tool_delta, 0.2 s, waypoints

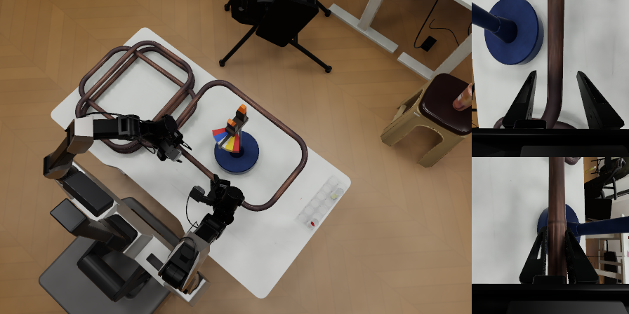R -81 1295 340, -24 50 83, 46 -70 55, 21. L -192 1286 431, 60 77 -20, -63 31 -71, 52. Camera 1435, 0 95 31, 100 0 0

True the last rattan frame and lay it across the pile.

R500500500500500500479 L497500525498499497501
